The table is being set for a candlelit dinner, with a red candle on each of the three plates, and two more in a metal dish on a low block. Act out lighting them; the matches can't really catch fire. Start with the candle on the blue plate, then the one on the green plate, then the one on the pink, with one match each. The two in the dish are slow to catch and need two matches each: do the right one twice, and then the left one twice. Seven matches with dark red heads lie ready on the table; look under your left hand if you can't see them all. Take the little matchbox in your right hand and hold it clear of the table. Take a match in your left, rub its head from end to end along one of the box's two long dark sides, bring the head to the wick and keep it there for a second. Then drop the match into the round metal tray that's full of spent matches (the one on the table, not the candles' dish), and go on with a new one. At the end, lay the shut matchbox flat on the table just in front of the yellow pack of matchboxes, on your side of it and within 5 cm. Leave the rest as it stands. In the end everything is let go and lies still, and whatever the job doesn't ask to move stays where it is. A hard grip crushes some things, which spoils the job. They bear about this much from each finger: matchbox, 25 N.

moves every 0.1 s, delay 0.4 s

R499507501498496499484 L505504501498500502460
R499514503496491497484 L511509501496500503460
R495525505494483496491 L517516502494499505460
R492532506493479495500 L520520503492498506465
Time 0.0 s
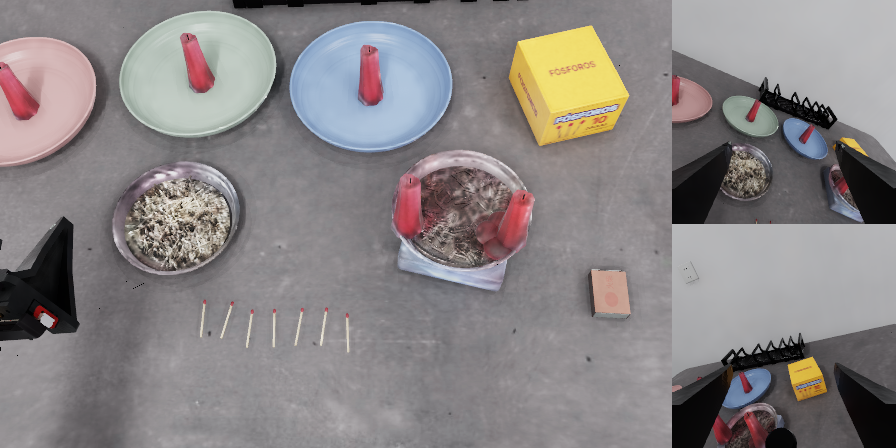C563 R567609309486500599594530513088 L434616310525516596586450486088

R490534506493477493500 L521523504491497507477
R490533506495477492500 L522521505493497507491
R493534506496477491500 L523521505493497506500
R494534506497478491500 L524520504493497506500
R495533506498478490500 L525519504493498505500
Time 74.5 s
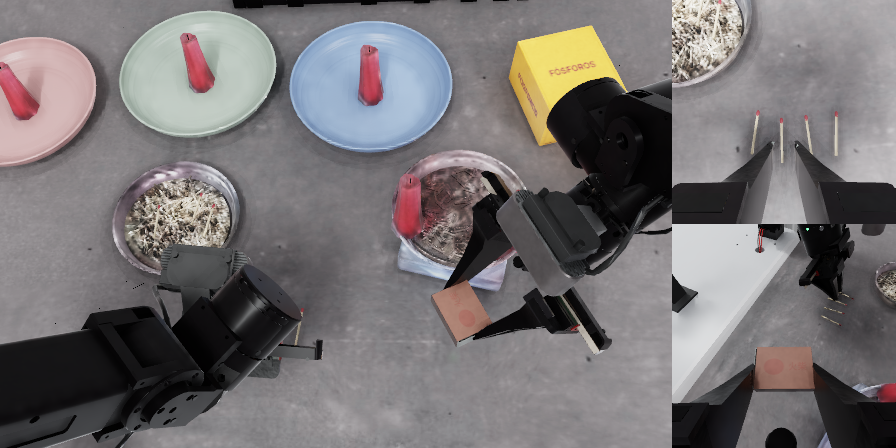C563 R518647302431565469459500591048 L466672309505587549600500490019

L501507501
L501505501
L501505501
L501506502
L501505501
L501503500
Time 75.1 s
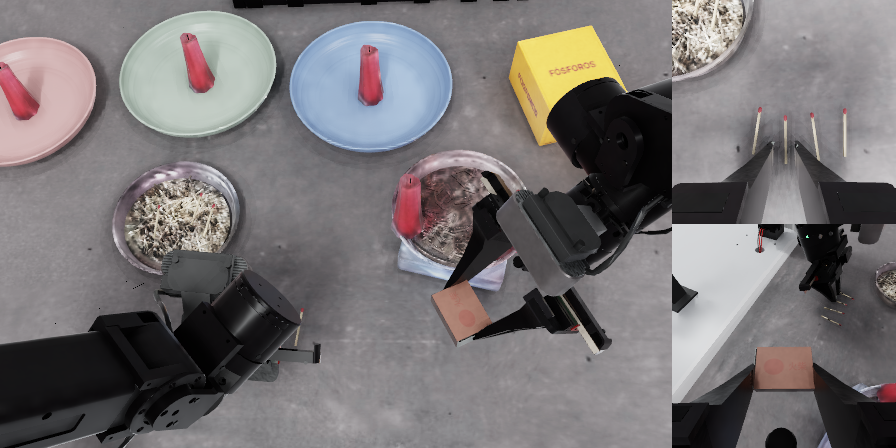C563 R518647302431565469459500591048 L466675309504587549600501491019

L499503498
L499503497
L499503497
L499503497
L499502497
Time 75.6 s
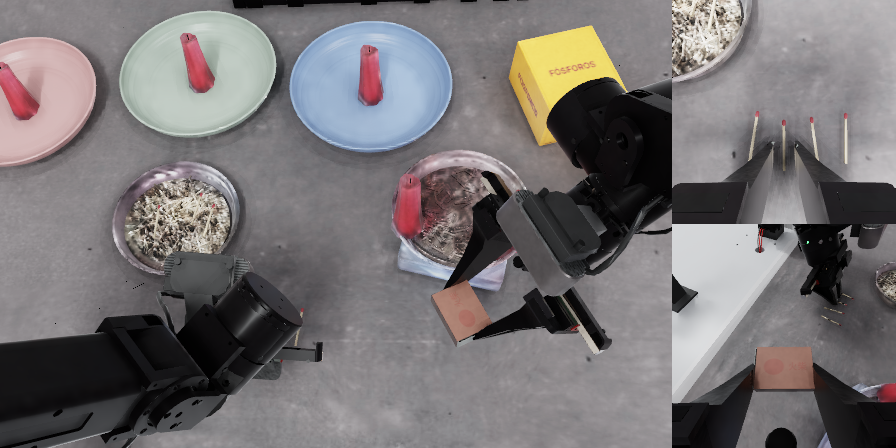C563 R518647302431565469459500591048 L466676310504586551600500492019

L499503497
L499503497
L499503497498500501480
L499503497498500501480
L498502497498500501492
L498502497
L499497497498503501500
L499493497498505501500
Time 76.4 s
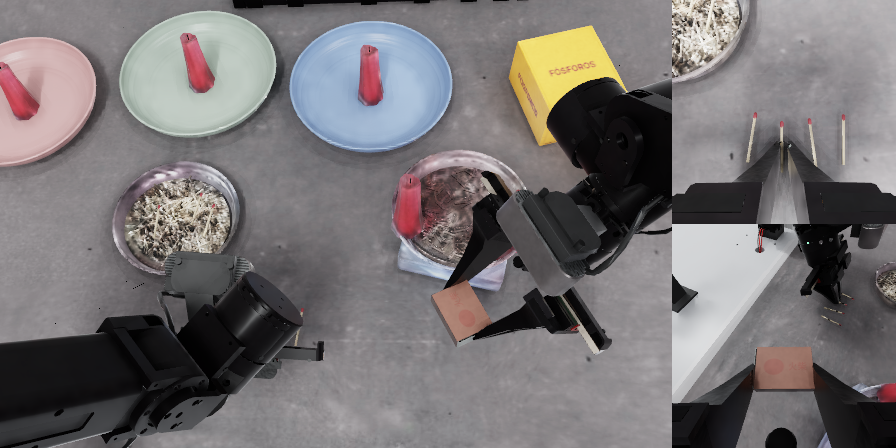C563 R518647302431565469459500591048 L466676310505586551600500492005

L501484498499508500500
L505476502501510499500
L515469500503511498500
L522467497503511498500
L528469492503511499500
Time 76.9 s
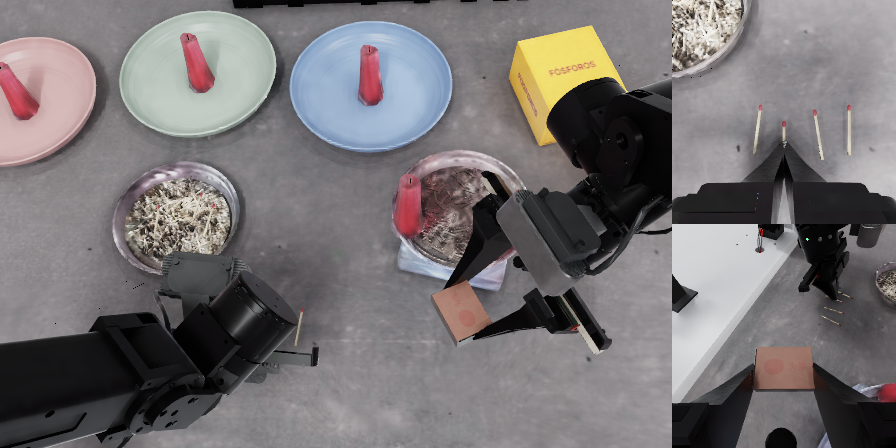C563 R518647302431565469459500591048 L465675308504588547599501488001

L531472490503511499500
L532475489503510498500
L532475490503509498500
L533476490503509498500
L534477490503509498500
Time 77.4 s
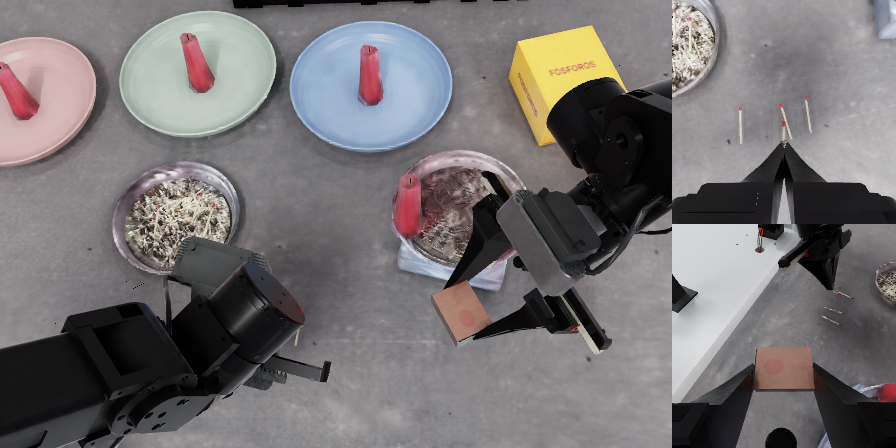C563 R518647302431565469459500591048 L472664304512589545596501471001

L534478490503509498500
L535478490503509498500
L533479491503509497500
L530481493503509497500
L527483495503509497500
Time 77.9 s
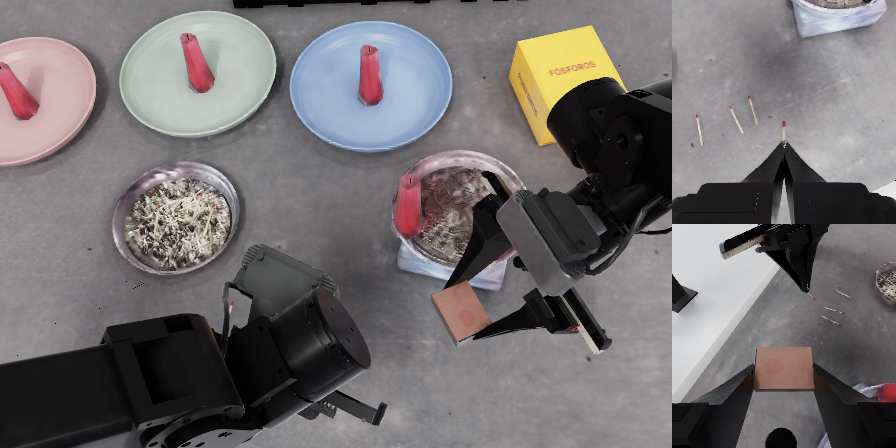C563 R518647302431565469459500591048 L486656296520589541589501455001

L525485496503510497500
L523487498502511497500
L521488500502511497500
L519489501502511497500
L518489502502511497500
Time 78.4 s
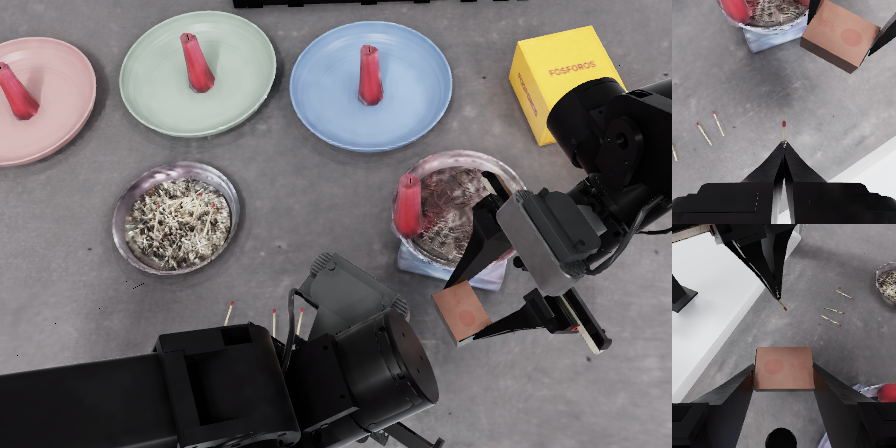C563 R518647302431565469459500591048 L498650291526589538582501442001

L518490504502510496500
L518490506502508496500
L518491506503505496500
L517491506503503496500
L514491506503501496500
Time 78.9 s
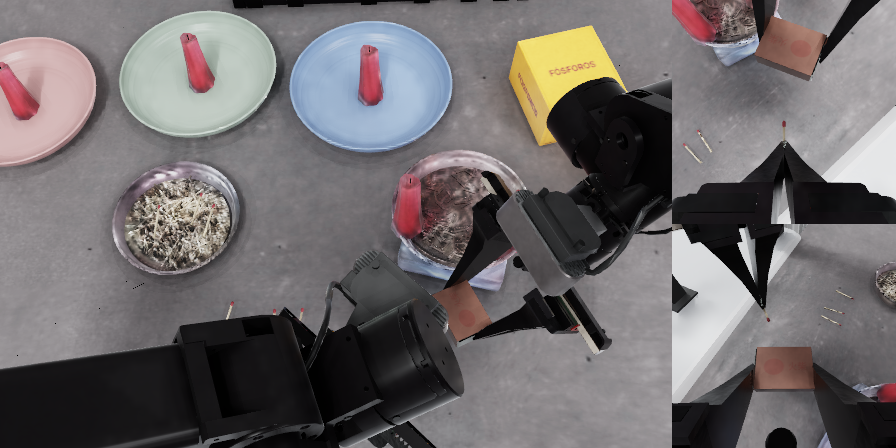C563 R518647302431565469459500591048 L504649289531589533571501430001

L515491506502501495500
L516491507502500495500
L514491506503500495500
L511491505503500496500
L510491505503500496500
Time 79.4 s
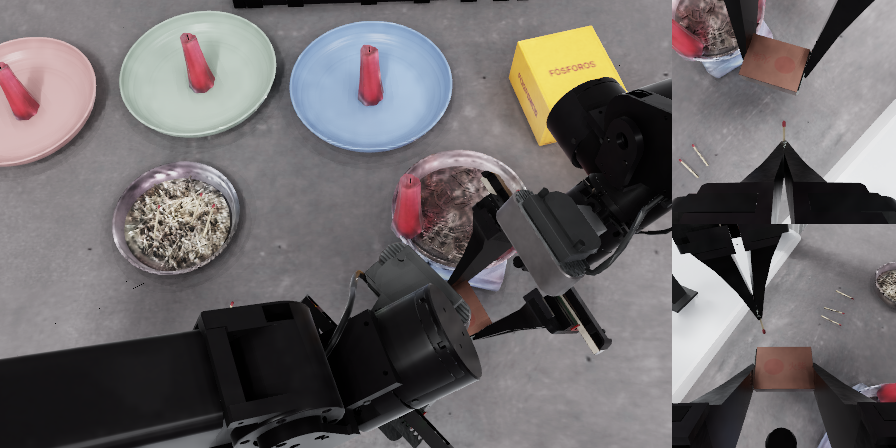C563 R518647302431565469459500591048 L507649290532589531567501426001

L509491505503500496500
L508491504503500496500
L508491504503500496500
L506493504502500497500
L504495502
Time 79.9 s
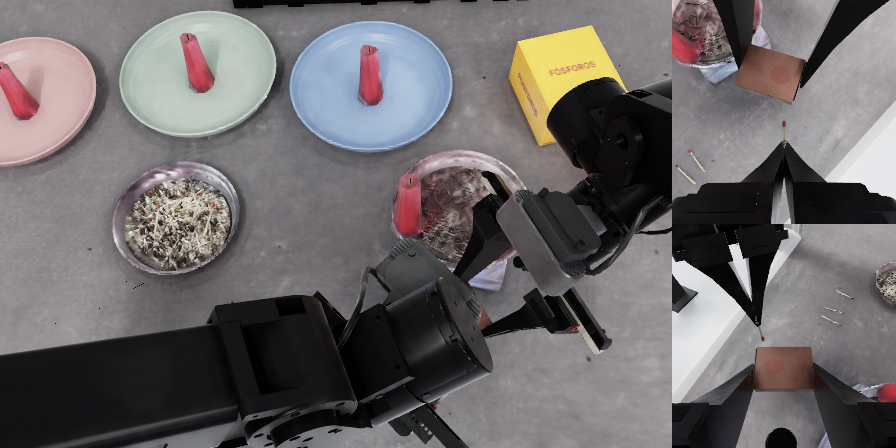C563 R518647302431565469459500591048 L509649291533589531567501426001

L502497501
L501498501
hold
hold
hold
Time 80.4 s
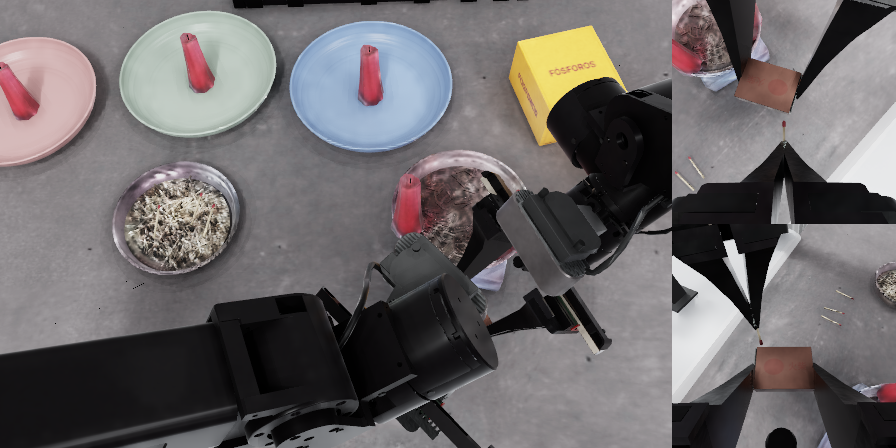C563 R518647302431565469459500591048 L511647292535588532567500426001

hold
L504499503
L508499505
L507501504
L503503502
L500502505
L497502509
R499499499 L495502514
L495502515
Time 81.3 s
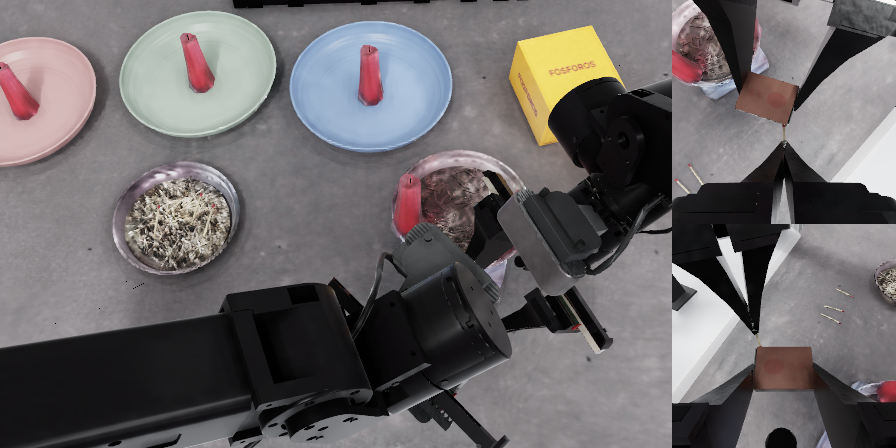C563 R518647303431566469460501592048 L513646293536587533567500426001

L495501515
L495501515
L495501515
L495501515
R506501499500501500500 L492500515500502499500
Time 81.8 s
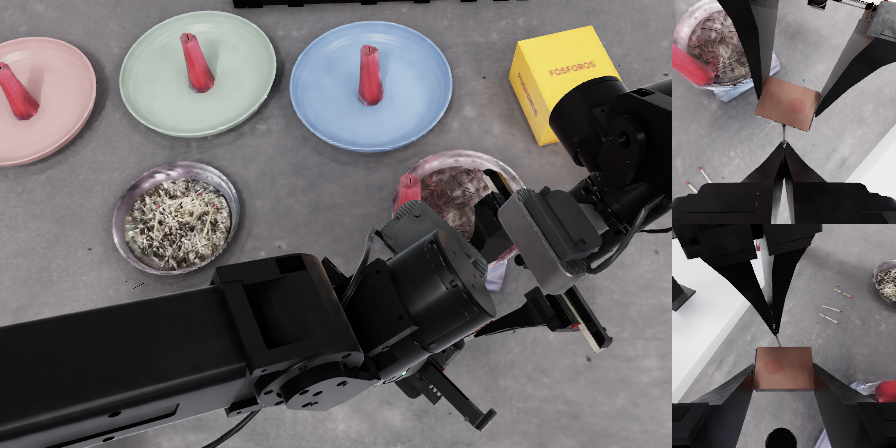C563 R518647303431565470460500592048 L511646298535588532567500426001

R513501499500502500500 L489500514500504499500
R526501500500503500500 L495495518500506499500
R534501501501504500500 L503491522499508500500
R538501500501504499500 L513487524499508500500
R538501499501503499500 L517488520498509501500
